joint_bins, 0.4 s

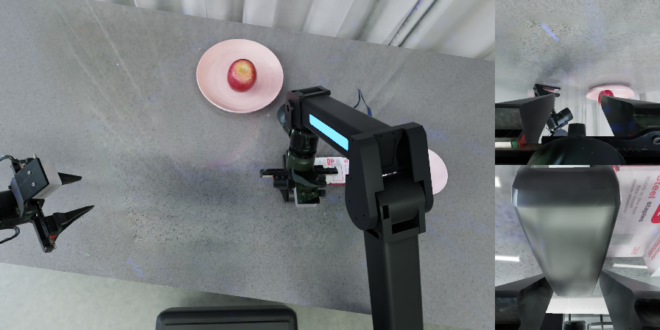R joints 14 148 105 -78 -5 -168, 320 -147 14, -54 -3 -84, 3 -100 2, 45. L joints 32 97 49 -43 51 93, 285 279 150, 39 -66 -64, 86 52 -1, 60. Camera 150 7 715, 33 -6 -94, 0 -100 6

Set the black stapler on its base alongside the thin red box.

137 51 24 205 136 143 179 128 128 128 128 128 128 181
